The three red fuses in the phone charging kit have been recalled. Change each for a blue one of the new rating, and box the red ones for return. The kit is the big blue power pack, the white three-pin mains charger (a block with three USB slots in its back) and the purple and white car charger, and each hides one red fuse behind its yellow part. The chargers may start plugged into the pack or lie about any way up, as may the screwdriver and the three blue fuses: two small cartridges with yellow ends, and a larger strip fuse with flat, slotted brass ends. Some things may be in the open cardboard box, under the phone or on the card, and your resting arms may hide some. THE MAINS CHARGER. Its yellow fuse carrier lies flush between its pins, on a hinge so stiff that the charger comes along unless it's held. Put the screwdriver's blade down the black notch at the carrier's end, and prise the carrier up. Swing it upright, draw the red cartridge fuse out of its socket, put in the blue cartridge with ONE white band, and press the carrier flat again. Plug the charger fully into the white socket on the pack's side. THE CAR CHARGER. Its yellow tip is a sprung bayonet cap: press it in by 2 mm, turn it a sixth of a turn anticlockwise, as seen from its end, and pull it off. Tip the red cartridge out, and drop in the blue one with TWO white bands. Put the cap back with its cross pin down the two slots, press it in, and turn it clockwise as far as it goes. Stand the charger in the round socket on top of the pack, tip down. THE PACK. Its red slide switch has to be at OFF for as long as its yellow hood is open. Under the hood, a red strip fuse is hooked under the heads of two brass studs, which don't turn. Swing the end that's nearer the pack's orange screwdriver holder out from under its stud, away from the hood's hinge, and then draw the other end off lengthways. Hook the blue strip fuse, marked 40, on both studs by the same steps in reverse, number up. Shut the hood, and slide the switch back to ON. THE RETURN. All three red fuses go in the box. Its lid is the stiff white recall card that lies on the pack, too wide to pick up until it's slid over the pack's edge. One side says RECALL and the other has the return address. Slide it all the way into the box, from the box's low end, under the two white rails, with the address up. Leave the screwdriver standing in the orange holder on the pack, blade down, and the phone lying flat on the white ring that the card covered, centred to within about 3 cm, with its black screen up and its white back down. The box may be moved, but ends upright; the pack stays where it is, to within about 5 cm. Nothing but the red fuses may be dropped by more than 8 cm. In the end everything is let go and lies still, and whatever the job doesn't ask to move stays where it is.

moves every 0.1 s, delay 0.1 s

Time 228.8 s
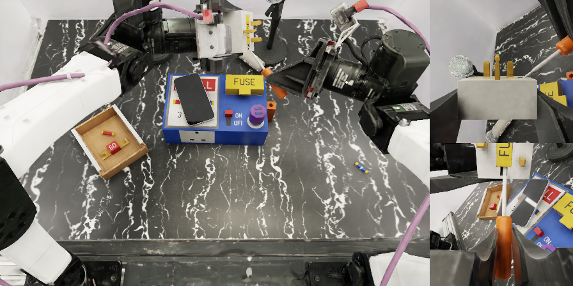C565 R526612341414512549545562564016 L513603356597514522507568427072

R499484507503501502490 L498488498500497497490
R499483507504501502490 L499486499502497497490
R499483508504501502490 L499486499502497497490
R500483508505501502490 L499486499502497497490
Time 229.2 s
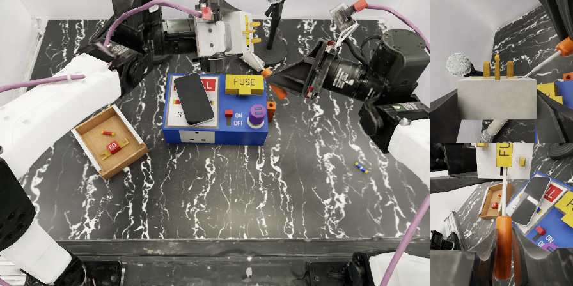C565 R526612341414512549545563563016 L513603356596513523509566426072

R500485507505501501490 L499487499502498498490
R500489505504502501490 L500492498
R501493504503502500490 L501497498
R501497504502502500490 L501500498
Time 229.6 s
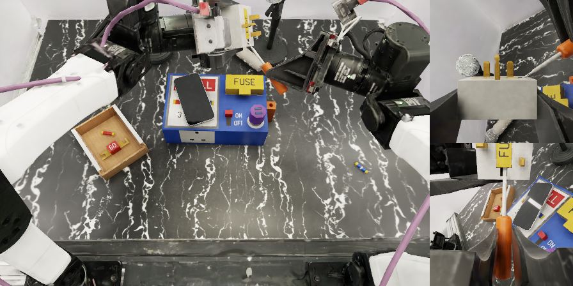C565 R526609342413510549543562565016 L513599357596511526512568428072

R501498504 L501501498
R501498504
R501498504
R501498504
R502498504
R501499504
R501499503
R501499503
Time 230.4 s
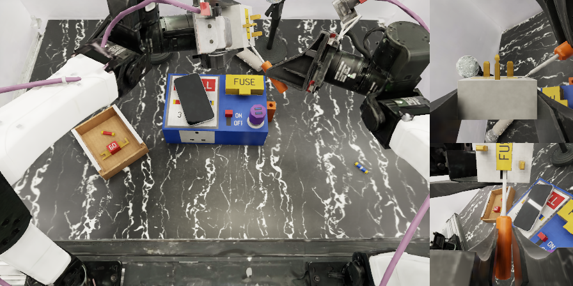C565 R526609342413509549543562565016 L513599356596511525512568427072

R502499503
R502500502
hold
hold
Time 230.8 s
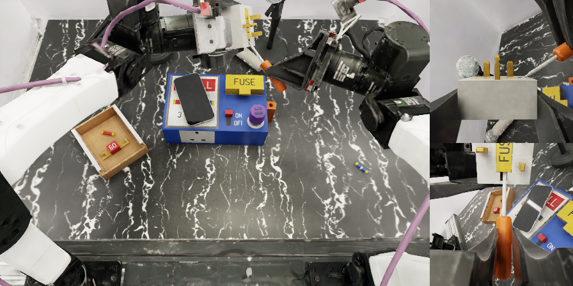C565 R525609342413509549544562565016 L513599356596511525512568427072

R500494502503506505490 L499501501496497498490
R500489504506510511490 L498501503492495495490
R500492502507514514490 L498502503489493494490
R501496500506516516490 L498505503487492494490
R501496499505517516490 L498505503486492494490
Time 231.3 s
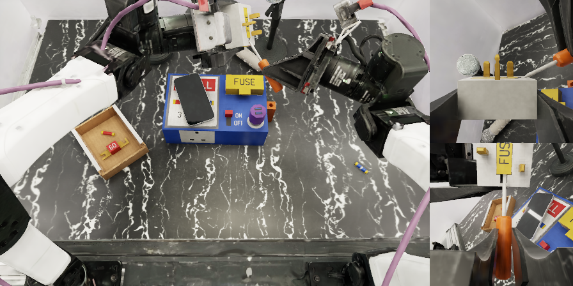C565 R524609342417500556544563564016 L513599356595509528517563424072

R501494499505518517490 L498503503487491493490
R501495499504518516490 L498503503487491493490
R501497499503518516490 L498504502487491493490
R501500499501516514490 L499504503486491493490
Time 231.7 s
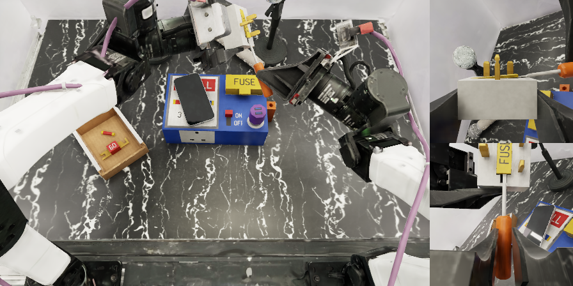C565 R522610342428489569545568558016 L512599356594507533525553419072

R499501495501513512490 L498507505486490493490
R497506493498509509490 L496509509486488494490
R495512492495505506490 L495511510486488494490
R497506492495502503490 L495510509487488494490
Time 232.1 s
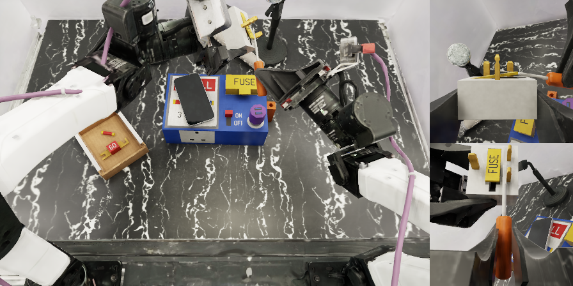C565 R522610342440481578546571553016 L512600355593506537531542415072

R499500492495499502490 L495509509489489495490
R500500491496498500490 L496507509492490496490
R498500490497496500490 L496506509495492498490
R497502491497496500490 L496506510497493498490
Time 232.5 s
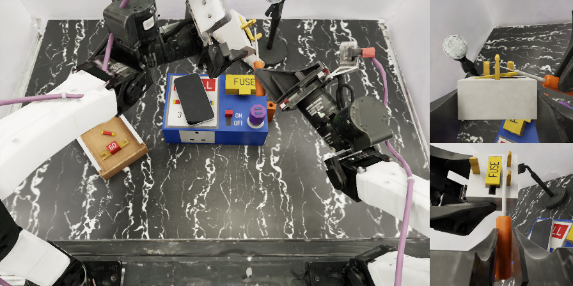C565 R522609342443481580546573550016 L513600354592505540536534413072

R496504492497495499490 L495508511497493499490
R496504492498496499490 L495508511498493500490
R496503492498495499490 L495507511498494500490
R496502492499495499490 L495505510499495500490
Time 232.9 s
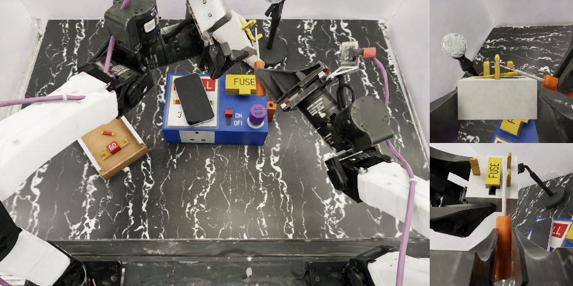C565 R522610342443483580546574549016 L513601354591505541538532413072

R496501492499495499490 L495504510500495500490
R496501493500496499490 L495504509501496500490
R496500494500496500490 L496504508500497501490
R497500495501497500490 L497504506
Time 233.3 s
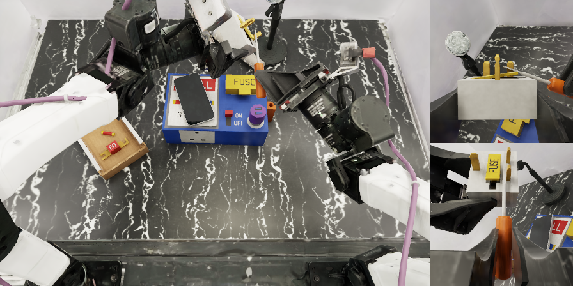C565 R522610341442484580546575548016 L512600355590504544541532414072

R497499495501497500490 L498505504
R497499496 L500505503
R497498496 L500505502
R497498497 L500505502
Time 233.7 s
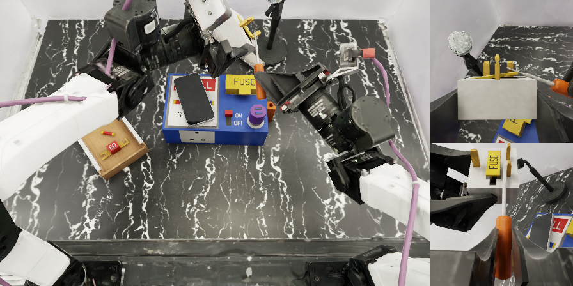C565 R522611341441485579546575548016 L512600355589504545541532415072

R498498497 L500504502
R499497498 L501504501
R500496500 L502504501
R500495500 L502504500
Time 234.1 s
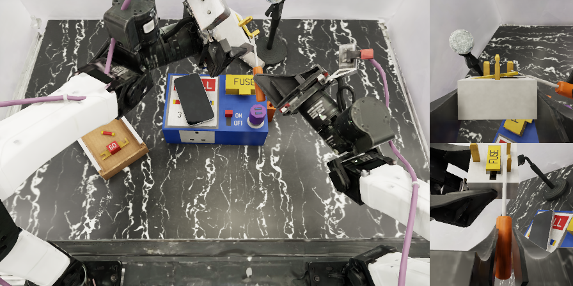C565 R522612340440485579545575548016 L511600356589504545542532415072

R500495501 L502504500
R500495501 L502504500
R501495501 L502503500
R501495501 L501503500
R501495501 L500503500
R500495501 L500502499
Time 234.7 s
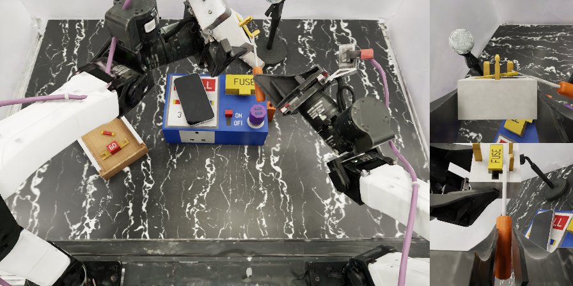C565 R522612340440485578545575549016 L512601356589505545542532415072

R500495501 L500502499
R500495501 L500502499
R501495501
R501496501
R502503496500498498490 L501502499
R502510490499495496490 L501502499501501501490
R503511485499492494490 L500502499502502502490
R504512481498490493490 L499502500504502503490
R504511482497488491490 L499501501507503504490
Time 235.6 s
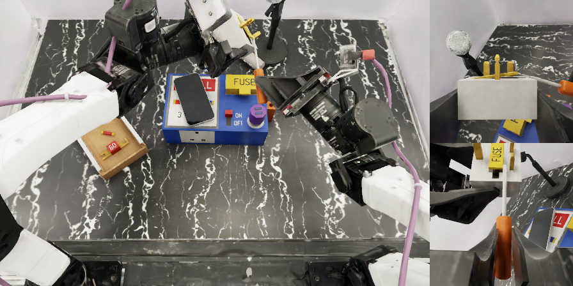C565 R523612338437486576545574550016 L512601355590505542538534414072

R504511485497487490490 L499501502508504505490
R503509489497486488490 L499501503510505506490
R504508495496486488490 L499500504511505506490
R504500500498488489490 L498498504511505506490
